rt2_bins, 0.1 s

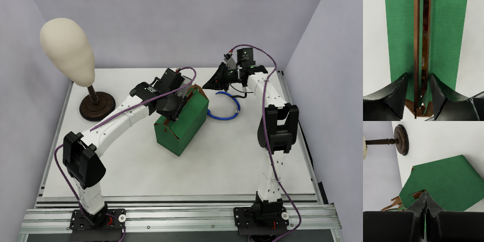R 501 -116 185, 37 76 -53, -3 -56 -83, 0. L 342 24 202, 47 -29 -83, -54 -84 -1, 34. Camera -154 3 952, 53 -1 -85, -1 -100 1

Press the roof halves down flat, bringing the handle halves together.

0 128 128 128 128 128 128 255 128 128 126 128 128 128 198
